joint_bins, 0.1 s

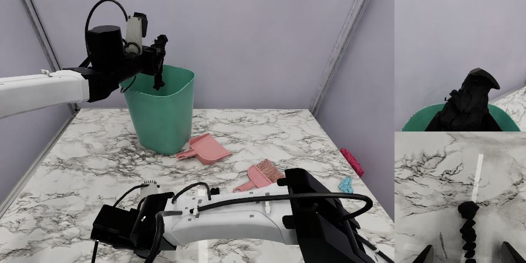R joints 81 141 116 -50 32 65, 178 104 24, 56 13 -82, 19 -98 -2, 65. L joints -27 113 96 15 1 -1, 550 121 348, 89 -45 -2, -45 -89 0, 38. Camera -90 -1 568, 77 -1 -64, 0 -100 1

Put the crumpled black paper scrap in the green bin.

128 128 127 129 128 128 179 128 128 128 128 128 128 0
